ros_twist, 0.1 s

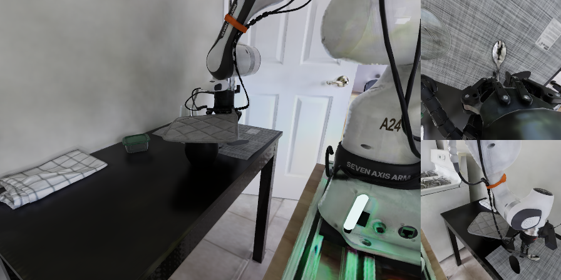R 463 -274 28, 0 2 -100, -90 -44 -1, 29. Camera 43 452 334, 51 -77 -37, -83 -55 0

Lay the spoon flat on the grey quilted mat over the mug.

twist: {linear: {x: -0.001, y: -0.001, z: 0.006}, angular: {x: 0.00, y: 0.00, z: 0.00}}
gripper: {position: 0.029}
